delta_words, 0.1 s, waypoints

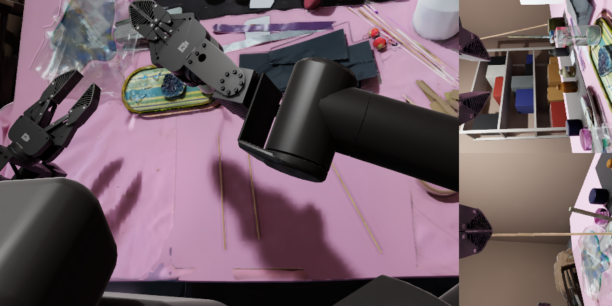R -294 557 354, -70 17 69, -69 7 -72, 2. L -449 665 302, 60 11 79, -79 -4 61, 43. Camera 894, -25 94 22, 97 26 0

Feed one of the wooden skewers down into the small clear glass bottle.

R left 2 up 1 away 2 close 2 L right 0 tipaway 0 open 1
